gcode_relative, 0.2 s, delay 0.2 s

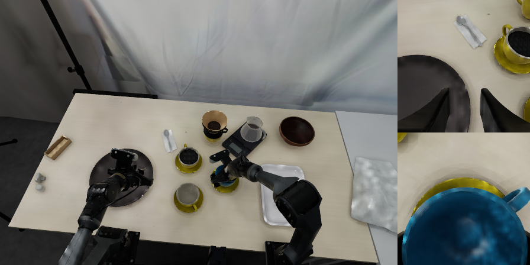R 296 -81 51, 21 13 -97, 51 -86 0, 99. L 236 257 191, 72 -15 -67, -20 -98 0, 29. Camera -137 15 1023, 56 3 -83, 8 -100 2

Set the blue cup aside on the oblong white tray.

T1 G91 G1 X0.3 Y0.4 Z-0.2 A0.0 B0.0 C0.0 S99.8
T2 G91 G1 X0.0 Y0.0 Z0.0 A0.0 B0.0 C0.0 S29.7
